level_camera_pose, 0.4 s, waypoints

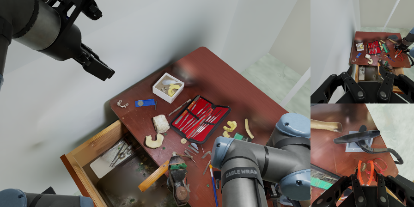R 331 803 179, -1 96 -27, 5 -26 -96, 51. L -128 414 376, 35 88 33, 67 1 -74, 88. Camera 851, 0 84 54, 100 0 0
R583701295499596473505474404051 L468604344535588533567501426088

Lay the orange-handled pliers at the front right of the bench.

R572702273500599489451490413011
